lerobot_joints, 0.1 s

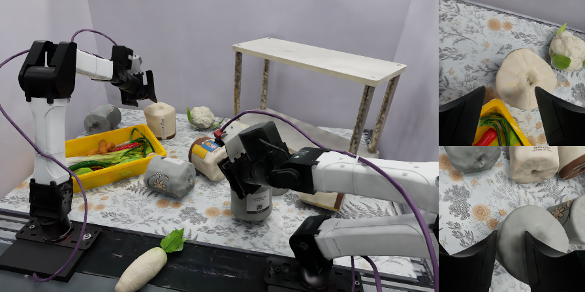R joints 62 37 21 -15 18 -8, 165 -117 125, 65 57 -50, 74 -60 29, 38. L joints 0 111 84 -7 2 -15, 543 295 152, 83 -3 -55, 11 -97 22, 75. Camera -446 -198 597, 84 18 -52, 21 -98 0
{"right_j1.pos": 62.3, "right_j2.pos": 37.4, "right_j3.pos": 21.4, "right_j4.pos": -15.3, "right_j5.pos": 17.6, "right_j6.pos": -8.4, "right_grip.pos": 42, "left_j1.pos": 0.0, "left_j2.pos": 111.0, "left_j3.pos": 83.7, "left_j4.pos": -6.7, "left_j5.pos": 2.1, "left_j6.pos": -14.6, "left_grip.pos": 82}

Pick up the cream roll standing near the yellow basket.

{"right_j1.pos": 62.3, "right_j2.pos": 36.1, "right_j3.pos": 24.5, "right_j4.pos": -15.4, "right_j5.pos": 18.8, "right_j6.pos": -8.3, "right_grip.pos": 0, "left_j1.pos": 0.0, "left_j2.pos": 111.0, "left_j3.pos": 83.7, "left_j4.pos": -6.8, "left_j5.pos": 2.1, "left_j6.pos": -14.6, "left_grip.pos": 81}
